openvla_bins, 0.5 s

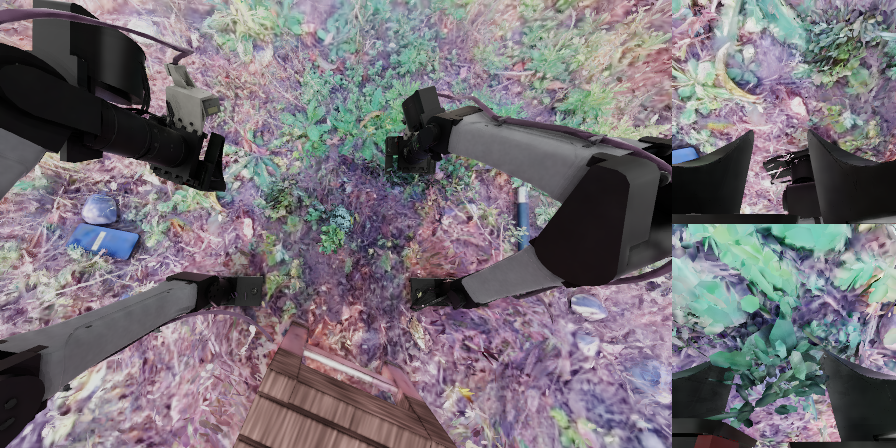R 205 -158 588, 3 -9 100, 100 1 -2, 86. L -265 -92 392, 9 -7 99, 94 35 -6, 57. Camera 550, 1 -20 -98

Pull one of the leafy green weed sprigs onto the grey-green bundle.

127 128 128 128 127 128 89 128 128 128 128 128 128 167
